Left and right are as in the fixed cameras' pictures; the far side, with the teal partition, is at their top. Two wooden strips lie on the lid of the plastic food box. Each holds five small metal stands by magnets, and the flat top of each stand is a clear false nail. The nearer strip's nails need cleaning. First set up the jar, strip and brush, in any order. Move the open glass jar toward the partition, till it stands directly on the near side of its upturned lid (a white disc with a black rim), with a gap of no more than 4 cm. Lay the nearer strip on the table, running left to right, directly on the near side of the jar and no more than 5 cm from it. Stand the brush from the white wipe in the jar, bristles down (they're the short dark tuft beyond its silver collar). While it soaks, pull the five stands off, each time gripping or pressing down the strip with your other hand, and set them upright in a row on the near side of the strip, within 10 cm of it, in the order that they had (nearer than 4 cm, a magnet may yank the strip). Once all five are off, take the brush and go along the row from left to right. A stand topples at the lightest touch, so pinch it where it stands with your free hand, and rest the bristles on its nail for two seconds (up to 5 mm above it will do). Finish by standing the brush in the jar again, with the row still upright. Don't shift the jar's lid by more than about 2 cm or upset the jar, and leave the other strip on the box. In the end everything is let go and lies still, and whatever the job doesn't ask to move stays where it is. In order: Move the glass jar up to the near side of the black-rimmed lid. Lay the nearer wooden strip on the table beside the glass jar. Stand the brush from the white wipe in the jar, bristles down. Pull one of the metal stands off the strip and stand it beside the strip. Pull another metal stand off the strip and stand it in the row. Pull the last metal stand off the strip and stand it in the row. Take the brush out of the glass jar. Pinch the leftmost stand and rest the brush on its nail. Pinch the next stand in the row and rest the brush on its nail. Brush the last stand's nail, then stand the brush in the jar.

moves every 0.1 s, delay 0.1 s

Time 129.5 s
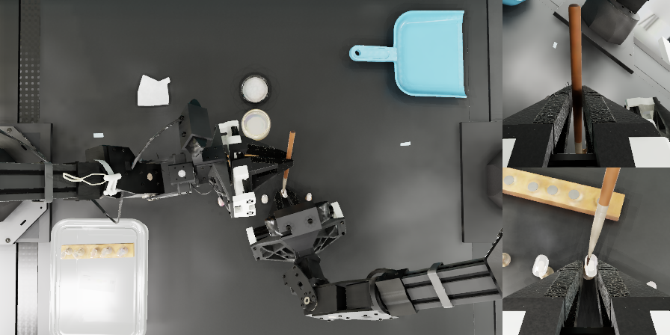C588 R510693241478568570596502529010 L513671253598510517520444420004

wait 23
L500497500
L500494501
L500491500
L500488500
R499500499500500500513 L500490500
R500500500500500500513 L500490501
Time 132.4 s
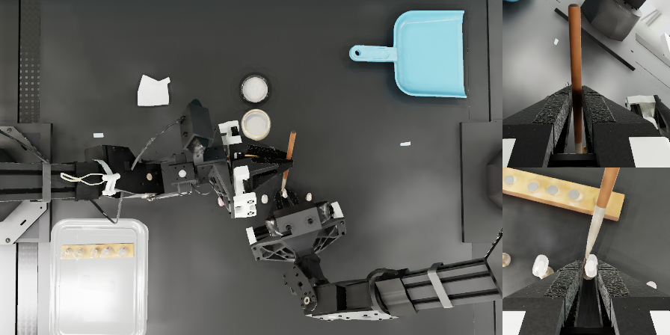C588 R510693241478568570596502529014 L513671253598513516521444420004

R500500500500500500508 L500489501
L500489501
L500489501
L500490501
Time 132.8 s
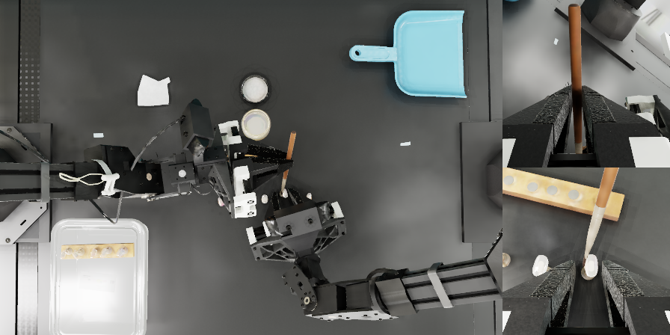C588 R511693241478568570596501528022 L513670253598512516520444420004

R502498490 L505492499
R505496480 L510495498
R512495476500504500500 L514496497
R516494477499508501500 L516499495
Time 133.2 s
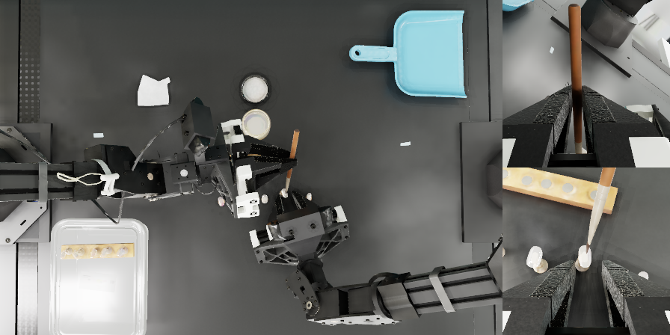C588 R514692237481568571596500526022 L515667253598510517520444420004

R521495484499513502500 L515503494
R521496490499515502500 L514504494
R516497493499513501500 L511505496
R508497499500508501500 L511505496
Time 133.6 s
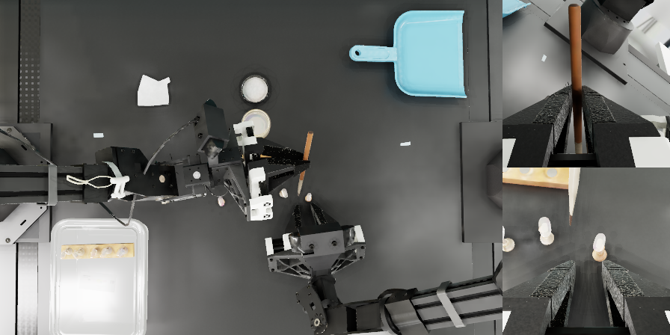C588 R522692235493568573600500510022 L520667252598510517520444420004

R503498505499504501500 L511506495
R501499507 L511505495
R501499506 L507505496
R500500509 L504504497
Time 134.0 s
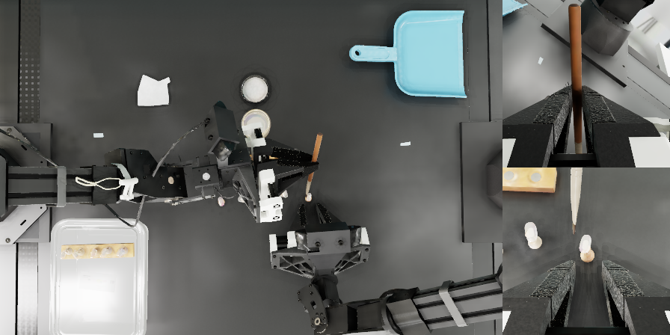C588 R523691236494568573600501507022 L523667252598510517520444420004

R499501509 L503504498
R499502510 L502504498
R500501508 L502505498
R500502506 L502504498
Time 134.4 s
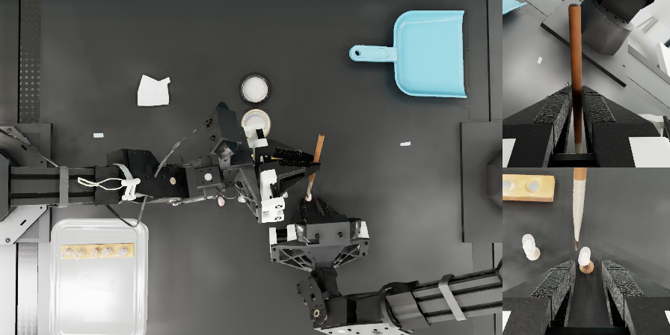C588 R522691238494568573600501507022 L523667252598510517520444420004

R499504505 L501502498
R499504504
R500503504
R500502502
